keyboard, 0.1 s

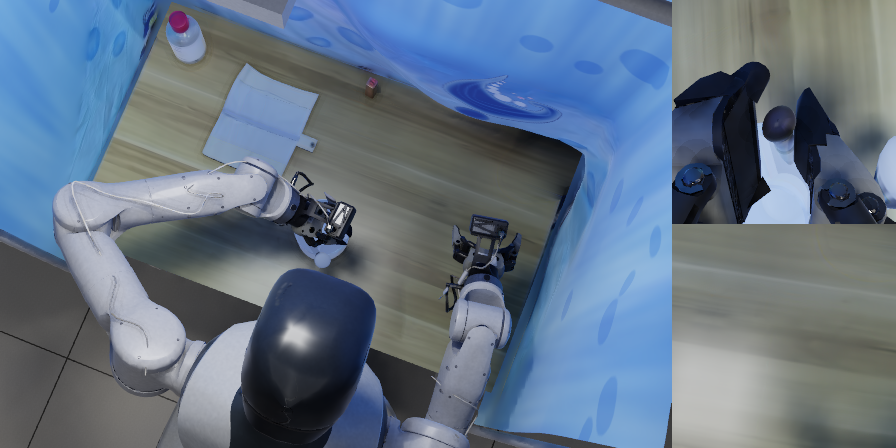R 301 1826 320, 16 57 81, 98 -1 -19, 121. L 13 1861 315, 72 63 -28, -41 6 -91, 9. Camera 2041, 0 98 18, 100 0 0

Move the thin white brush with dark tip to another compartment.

L> a1 f12 w1 x9
